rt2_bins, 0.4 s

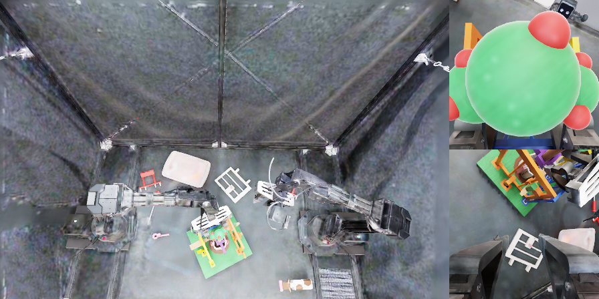R 62 -157 275, -16 42 -89, 24 89 38, 34. L -40 2 162, -39 -19 -90, -45 89 1, 51. Camera -197 -1 1249, 44 -2 -90, 2 -100 3

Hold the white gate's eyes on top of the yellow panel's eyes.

0 128 128 128 128 128 128 119 132 130 148 128 128 128 52
